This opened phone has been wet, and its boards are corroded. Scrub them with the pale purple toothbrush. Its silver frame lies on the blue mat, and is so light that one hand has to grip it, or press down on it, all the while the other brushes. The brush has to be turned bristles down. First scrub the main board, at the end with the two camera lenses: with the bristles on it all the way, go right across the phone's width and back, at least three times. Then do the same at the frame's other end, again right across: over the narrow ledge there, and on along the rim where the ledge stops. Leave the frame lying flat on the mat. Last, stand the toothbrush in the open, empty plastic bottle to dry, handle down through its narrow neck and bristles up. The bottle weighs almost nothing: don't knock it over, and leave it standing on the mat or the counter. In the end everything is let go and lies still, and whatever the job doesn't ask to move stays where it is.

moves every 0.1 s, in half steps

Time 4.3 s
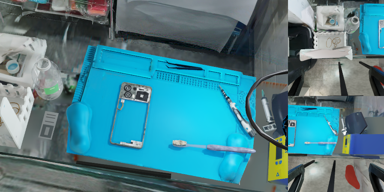C562 R580638309504587549600500492098 L434640326505588547599501488098

R497508504500494500495 L506498503502500498500
R493514505498490498495 L514496504505500495500
R486532512497476496487 L529492508508500489492
R479542517497466494489 L543490512508502483492
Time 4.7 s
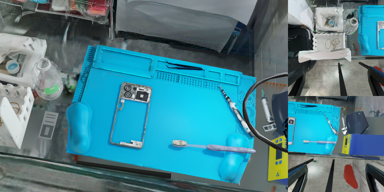C562 R580642310503588547600499497086 L436640327506587549599500487093

R473552519495454493486 L553486511507502477490
R469552520495450493490 L557486510506502473494
R467552520493446493487 L559484510504500468493
R465554521493444493491 L559484510500502468495
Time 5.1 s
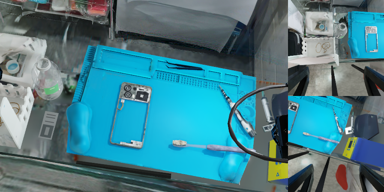C562 R576651313496591542598495521068 L443639329516585550598489486082

R467554522493444493488 L559484512498502467493
R467554522493446493492 L561482514496502467495
R467554522493446493488 L559480512498504467493
R467556522491444493491 L557480510499504466495
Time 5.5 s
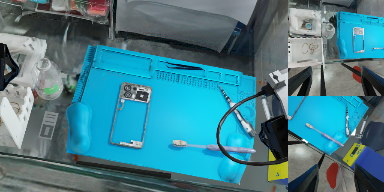C562 R572660316489593535589493546052 L451639330528584546596476486073

R467556522491444495488 L555484509497504465493
R467556522493446495492 L557488510495504465495
R469554520493446495491 L555496509493506465495
R467554518493446495494 L554502507493506465500
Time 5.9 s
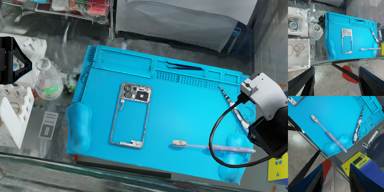C562 R569669320485595526575493565040 L457639331539581544592463486067

R469556520493446495500 L550512505491506464500
R467556520493446495500 L548522502487508464500
R469556518491446495500 L542524502485508464500
R471556518491446493500 L538524501485508464500
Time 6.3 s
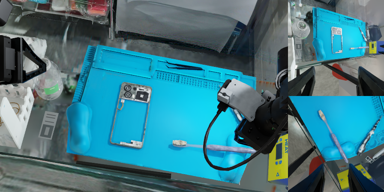C562 R564679323482597515552497585038 L463643332554576537584448485065

R473554519493446493500 L530524502487508464500
R477546521495452493500 L520522501488506466500
R483534518499462494500 L512514502492504473500
R487524518501468494500 L506510501493504475500
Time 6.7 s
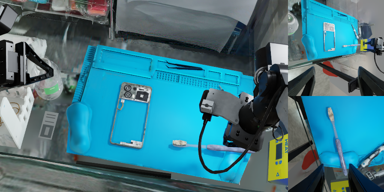C562 R560687325483598506534501594038 L466647332563571531577437487065

R489518519501472496500 L502506500495504477500
R491516519501476496500 L500508502497504479500
R493512519503478496500 L500506502500504484500
R493506521504480497500 L500504502500504486500
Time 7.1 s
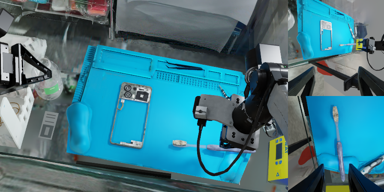C562 R559691325484599501521503598038 L465650332569566529571431490065

R493502521504486499500 L500502502502504488500
R493504521504486499500 L498504502502504488500
R493504521502486498500 L494506501500504488500
R493504521502486498500 L494504503502504488500
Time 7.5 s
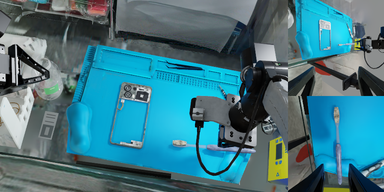C562 R558693326485599499515503599038 L464650332571565528569428490065

R494500517504490499500 L498502502501504490500
R496496514504494499500 L502498498501504492500
R498494512 L502498498501504492500
R498494514 L500498498501502494500
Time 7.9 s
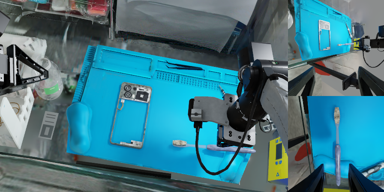C562 R558694327485599498512504599037 L464651333573563528568427489065

R498494514 L500498498501502494500
R496494514
R496494512
R499498508
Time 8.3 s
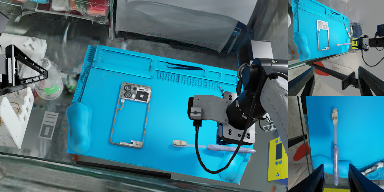C562 R557693328485599500511502599037 L464651333574561527566426488065

R499500504
hold
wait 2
R502512498501500508500
R503526496502500514500
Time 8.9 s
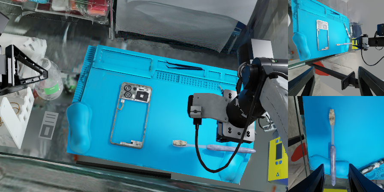C562 R557693330485599501511500599037 L464650332574561527566425488065

R502548488499500526500
R503562474496500532500
R501556474494500529500
R494548473493498523500
